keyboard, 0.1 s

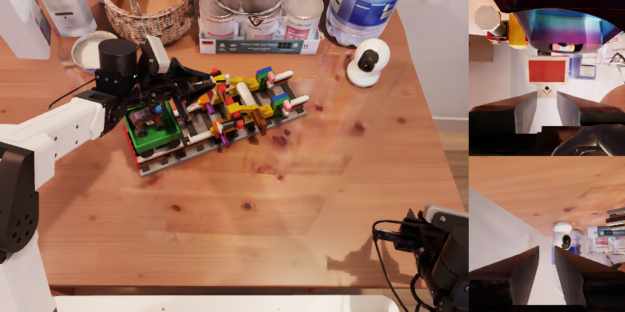R 335 635 202, 16 58 80, -98 0 20, 16. L -35 615 469, 89 27 36, -39 3 92, 21. Camera 784, 3 90 44, 100 -3 0

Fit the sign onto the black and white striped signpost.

R> x1 L> x12
